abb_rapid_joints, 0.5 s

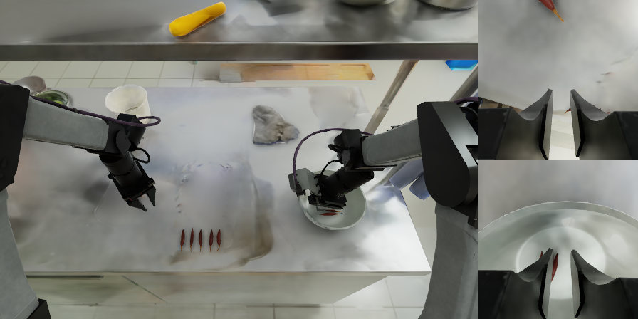R joints 5 131 69 -27 -27 -92, 362 -221 23, -2 45 -89, 99 12 3, 20. L joints -6 123 65 -32 0 -46, 320 243 57, 1 0 -100, 65 -76 1, 20. Camera 23 -28 700, 58 4 -82, 7 -100 -1
T_ROB_R: MoveAbsJ [5.2,131.0,69.2,-26.9,-26.9,-91.6], vmax, fine, tool0;
T_ROB_R: g_MoveTo 20.1;
T_ROB_L: MoveAbsJ [-5.8,122.8,65.4,-31.8,-0.2,-46.4], vmax, fine, tool0;
T_ROB_L: g_MoveTo 19.9;

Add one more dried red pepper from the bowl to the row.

T_ROB_R: MoveAbsJ [2.4,130.9,68.7,-27.7,-26.5,-90.8], vmax, fine, tool0;
T_ROB_R: g_MoveTo 20.5;
T_ROB_L: MoveAbsJ [8.6,128.7,72.9,-32.5,-0.3,-73.4], vmax, fine, tool0;
T_ROB_L: g_MoveTo 20.5;
